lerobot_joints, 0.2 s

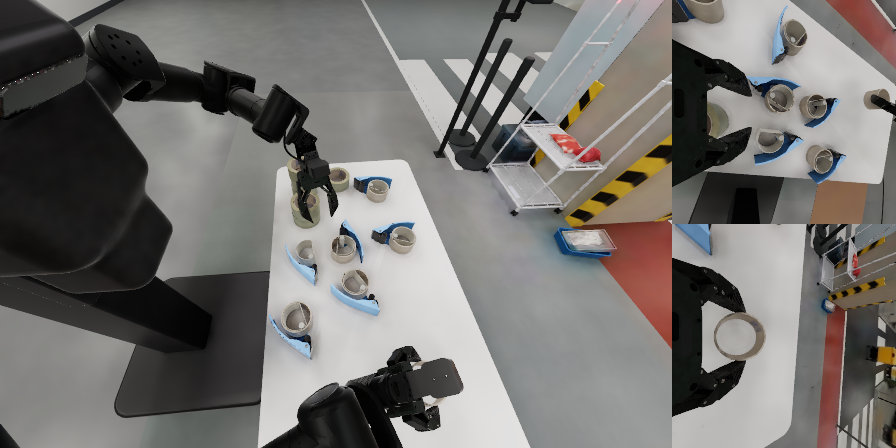R joints -35 -41 39 -83 -69 48 -24, 617 -280 67, 64 6 -76, 12 -99 1, 82. L joints -27 59 -43 -126 20 62 -45, 396 178 102, 15 -43 -89, -95 -33 -1, 62. Camera 403 -301 717, 5 60 -80, 100 -7 0
{"right_j1.pos": -34.7, "right_j2.pos": -41.4, "right_j3.pos": 38.9, "right_j4.pos": -82.8, "right_j5.pos": -68.7, "right_j6.pos": 47.9, "right_j7.pos": -24.3, "right_grip.pos": 87, "left_j1.pos": -26.9, "left_j2.pos": 58.9, "left_j3.pos": -43.1, "left_j4.pos": -125.5, "left_j5.pos": 19.9, "left_j6.pos": 62.3, "left_j7.pos": -45.0, "left_grip.pos": 66}

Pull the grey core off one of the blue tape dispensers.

{"right_j1.pos": -36.2, "right_j2.pos": -36.1, "right_j3.pos": 38.0, "right_j4.pos": -74.0, "right_j5.pos": -67.3, "right_j6.pos": 44.8, "right_j7.pos": -26.8, "right_grip.pos": 44, "left_j1.pos": -36.0, "left_j2.pos": 53.0, "left_j3.pos": -49.4, "left_j4.pos": -114.6, "left_j5.pos": 14.4, "left_j6.pos": 62.7, "left_j7.pos": -50.2, "left_grip.pos": 68}
